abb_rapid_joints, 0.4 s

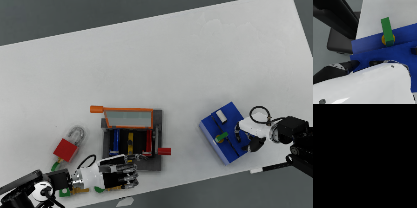R joints 41 -68 15 104 -79 20 -11, 285 -275 97, -33 43 -84, 94 14 -30, 16, tips -19 118 200, -20 162 220, -32 110 174, -53 115 167, -72 125 156. L joints -53 36 8 -79 -34 -46 15, 286 38 276, 2 -74 67, 21 -66 -73, 50, tips 29 106 190, 32 190 199, 39 126 148, 60 131 142, 81 134 135. Camera 170 16 1276, 25 -6 -97, -24 -97 0
T_ROB_R: MoveAbsJ [40.9,-68.3,15.3,104.3,-79.1,19.9,-11.1], vmax, fine, tool0;
T_ROB_R: g_MoveTo 16.0;
T_ROB_R: Set_thumb [-19.1,118.1,199.8];
T_ROB_R: Set_index [-20.3,161.8,219.7];
T_ROB_R: Set_middle [-31.6,109.6,174.1];
T_ROB_R: Set_ring [-52.8,115.0,166.8];
T_ROB_R: Set_little [-72.0,124.9,156.4];
T_ROB_L: MoveAbsJ [-53.4,36.4,7.7,-79.5,-34.1,-46.1,14.9], vmax, fine, tool0;
T_ROB_L: g_MoveTo 50.2;
T_ROB_L: Set_thumb [29.3,106.4,189.7];
T_ROB_L: Set_index [31.5,190.2,199.2];
T_ROB_L: Set_middle [38.6,125.9,148.2];
T_ROB_L: Set_ring [60.3,130.7,141.9];
T_ROB_L: Set_little [81.5,134.4,135.2];

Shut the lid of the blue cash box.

T_ROB_R: MoveAbsJ [40.2,-67.0,14.8,103.6,-79.8,19.0,-11.4], vmax, fine, tool0;
T_ROB_R: g_MoveTo 14.3;
T_ROB_R: Set_middle [-31.6,109.6,174.0];
T_ROB_L: g_MoveTo 55.8;
T_ROB_L: Set_thumb [29.3,107.2,189.7];
T_ROB_L: Set_index [31.6,189.8,199.2];
